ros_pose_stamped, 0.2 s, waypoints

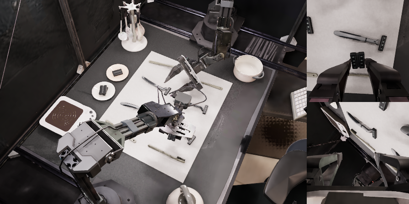R 22 -37 94, 53 76 -38, -69 12 -71, 55. L -72 128 65, 1 -20 -98, -100 -6 0, 26. Camera -244 589 989, 27 -49 -83, -88 -48 0
right_pose: {position: {x: 0.0218, y: -0.0372, z: 0.0940}, orientation: {x: -0.663, y: 0.502, z: 0.021, w: 0.555}}
right_gripper: {position: 0.0546}
left_pose: {position: {x: -0.0720, y: 0.1279, z: 0.0655}, orientation: {x: 0.724, y: -0.682, z: 0.074, w: 0.069}}
left_gripper: {position: 0.0259}

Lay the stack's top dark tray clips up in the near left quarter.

right_pose: {position: {x: 0.0217, y: -0.0371, z: 0.0941}, orientation: {x: -0.663, y: 0.503, z: 0.021, w: 0.555}}
right_gripper: {position: 0.0555}
left_pose: {position: {x: -0.0879, y: 0.1323, z: 0.0585}, orientation: {x: 0.719, y: -0.695, z: 0.012, w: 0.008}}
left_gripper: {position: 0.0005}
